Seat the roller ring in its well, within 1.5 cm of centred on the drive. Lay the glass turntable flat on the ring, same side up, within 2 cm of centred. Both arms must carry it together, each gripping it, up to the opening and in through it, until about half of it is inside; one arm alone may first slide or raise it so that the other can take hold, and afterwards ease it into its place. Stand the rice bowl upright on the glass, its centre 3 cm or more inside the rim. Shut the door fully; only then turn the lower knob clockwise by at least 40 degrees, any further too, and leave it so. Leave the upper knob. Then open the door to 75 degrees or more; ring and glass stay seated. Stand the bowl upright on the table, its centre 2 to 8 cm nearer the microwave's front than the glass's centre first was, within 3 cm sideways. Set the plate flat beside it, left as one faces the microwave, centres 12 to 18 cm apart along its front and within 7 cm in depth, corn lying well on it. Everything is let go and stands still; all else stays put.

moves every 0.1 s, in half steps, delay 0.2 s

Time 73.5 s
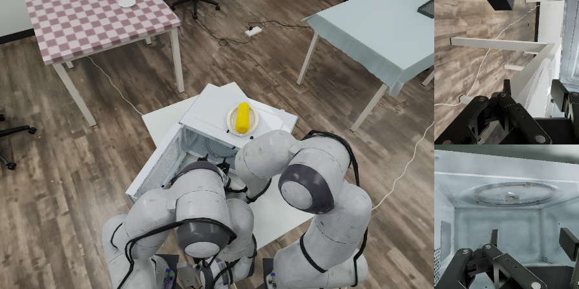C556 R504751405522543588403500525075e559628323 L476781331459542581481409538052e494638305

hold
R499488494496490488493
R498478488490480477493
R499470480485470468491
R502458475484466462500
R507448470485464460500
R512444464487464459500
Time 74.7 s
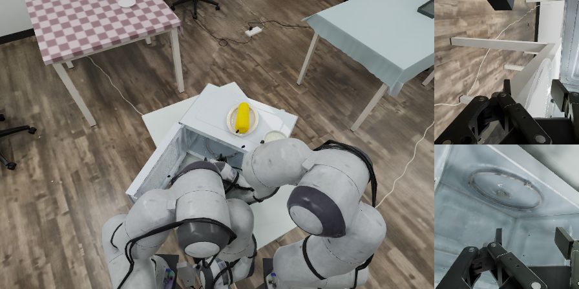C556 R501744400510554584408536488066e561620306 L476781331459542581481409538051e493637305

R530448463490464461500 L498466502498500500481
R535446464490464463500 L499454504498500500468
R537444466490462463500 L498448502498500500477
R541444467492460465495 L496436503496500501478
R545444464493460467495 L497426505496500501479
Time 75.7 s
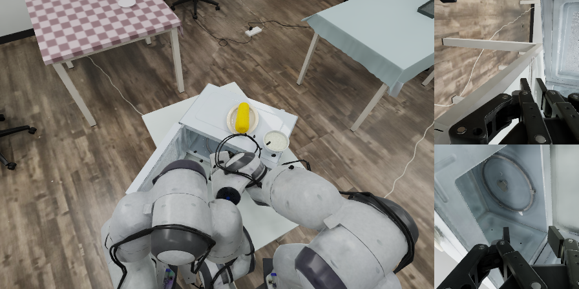C556 R508731391495566575447562442050e562617277 L477770333457541581481409536012e481628299

R555462451502454473500 L518422523479478469489
R557466450504454473493 L521424527478474465490
R557470450504452473493 L523426529478474461491
R553478451506452473493 L516442522483482470491
R547484452506452473500 L508460515491492479491
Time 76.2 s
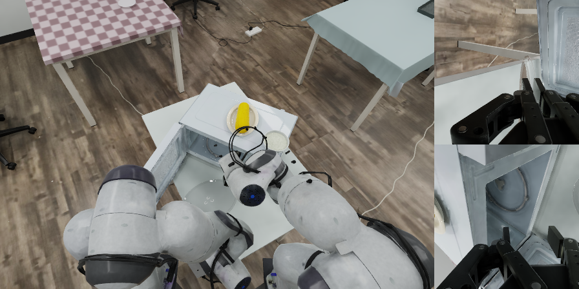C556 R517727384484570570480567428044e565618266 L481759336452557567460418541009e457618287

R535498454510454472500 L501474506496500488491
R527510455512454472500 L500484500497502492491
R520526460516454471500 L500486498
R515538467520456471500 L502486500
R508554474522462472500 L502486500
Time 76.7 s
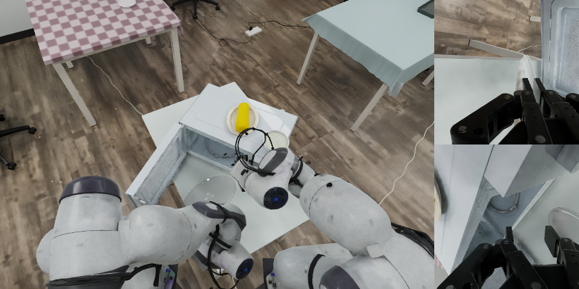C556 R525728378478571567514570430043e574618266 L482755338454562563453422542009e445616281

R502562477520468476500 L502488502
R499560482517474481500 L502488502
R497554482516478485500 L505490503
R495544485513482490500 L505492505
R496536486511486492500e519498527 L505494505
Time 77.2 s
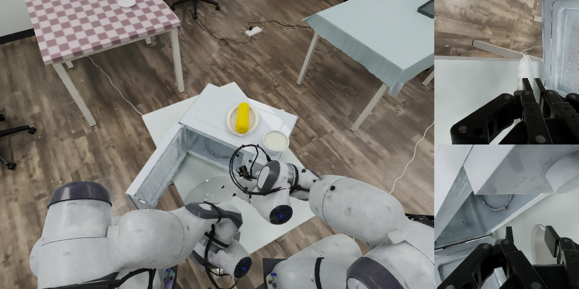C556 R527737376476566572537574444043e583617270 L482755337455565562452424544009e442616279

R496528486510488496500e520500523 L505496503
R498524486508490497500 L503498504
R498522486507490495500 L502498502
R498520486507490495500 L502498502
R498520488507488495500 L502498502
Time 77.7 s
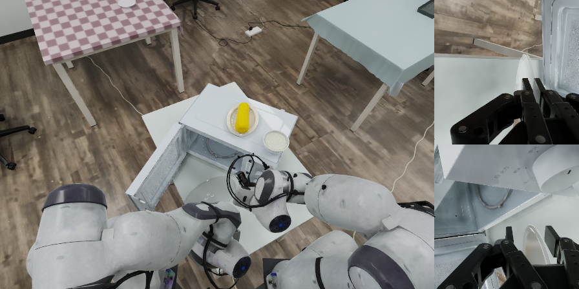C556 R527743375475562574545575452043e584617275 L482754337456565562451425544009e440616278

R496516488506490497500 L502498502
R496512488504494499500 L502498502
R496508490e515502508 L502498502
R496504490e517502505
R496504490
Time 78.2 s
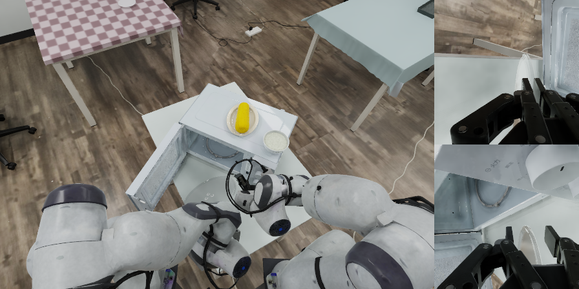C556 R527745374474561575549575456043e584616277 L482754338456565562451425544009e440616278

R496502490
R499502492
R499500494
hold
R500496498
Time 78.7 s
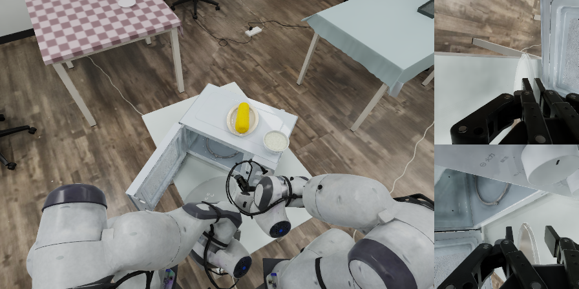C556 R527746373473560575549576456043e585616278 L482753338456564562451424544009e440616278

R500494500
R500494500 L502504500
R500494500 L502504500
R500494500 L502504500
R500494500 L502504500
R500494500 L502504500
R500496500 L500504500
L500504500
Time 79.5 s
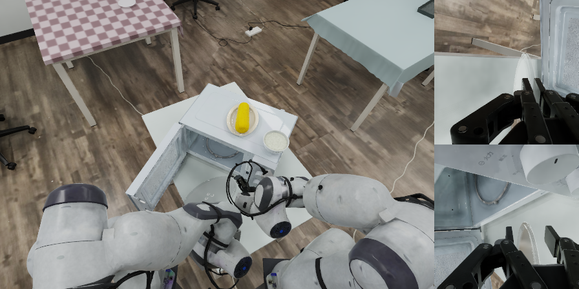C556 R526746373473560575549576457043e585617278 L482753338456564563452424543009e441616278

hold
hold
hold
hold
hold
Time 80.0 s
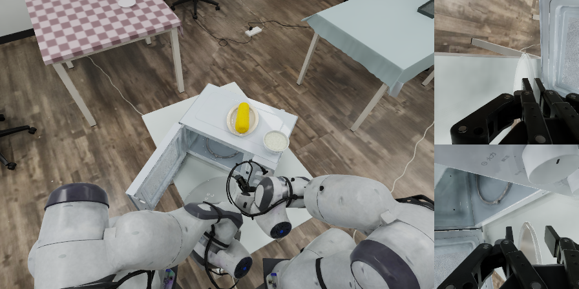C556 R526746373473560575548576457043e585617278 L482753338456564563452424543009e441616278

hold
R487506494
R471512486
R461516482
R454518477
R462520480
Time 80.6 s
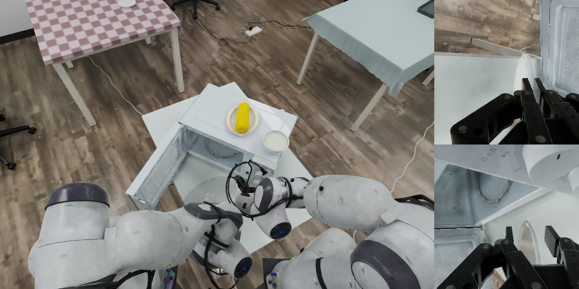C556 R524746372472559575549577458043e585617278 L482753338456564563452424543009e441616278

R471522484
R483522493
R489522498
R492520499
R492520499495504497500
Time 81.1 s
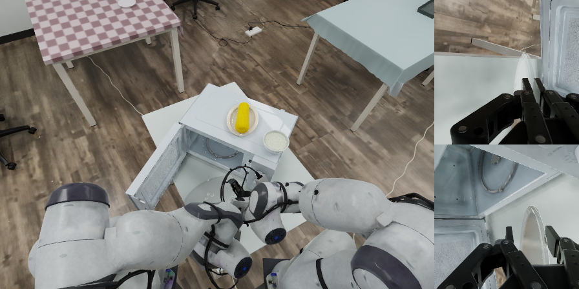C556 R520746369470558576548578459043e584616278 L482754338456564563452424543009e441616278

R492520499
R492520499
R492518501
R492514503
R493506505
R493502505500500500488
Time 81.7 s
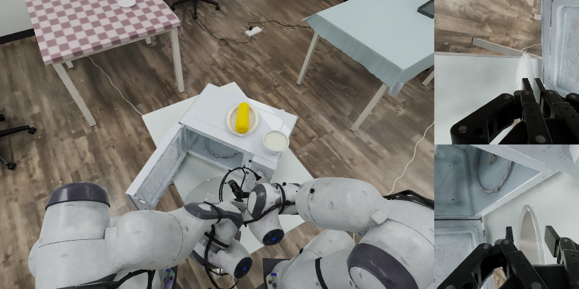C556 R520748368472560575548576457043e583616279 L483754338456564563452424544009e442616278

R497498505500500500488
R498496502500500502488
R500496500
R502496498
R502496498
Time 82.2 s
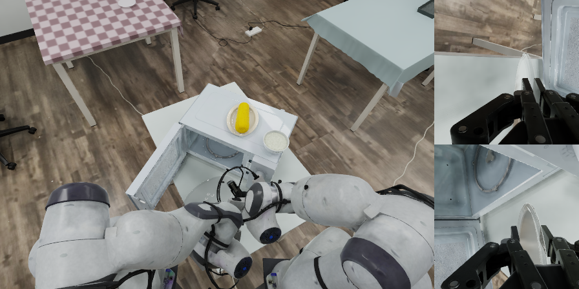C556 R519749370473560575549576457031e581616281 L483754338456564563451424544009e441616279

R502496498
R502496498
R502496498
R502496498
R502496498500500502469
R502496498500500502469
R502496498500500500470
R500494500502498500487
R500494500502498500491
